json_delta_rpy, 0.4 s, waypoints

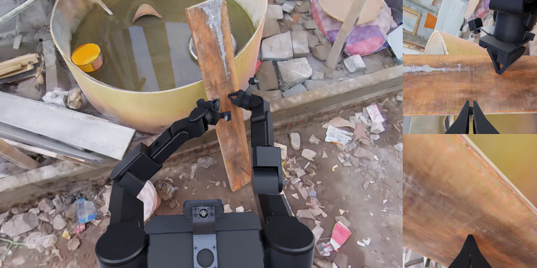R 661 -137 559, 59 65 -48, 8 -63 -77, 0. L 557 -68 687, 79 -52 -33, -48 -19 -86, 3. Camera -8 3 1603, 42 0 -91, -3 -100 -1

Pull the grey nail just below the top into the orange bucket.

{"right": {"position": {"x": 3.1, "y": 3.1, "z": -2.0}, "rotation": {"roll": 0.1, "pitch": 0.5, "yaw": -0.2}}, "left": {"position": {"x": -3.6, "y": 65.2, "z": -93.4}, "rotation": {"roll": -1.3, "pitch": 12.7, "yaw": 8.5}, "grip": 0.00}}
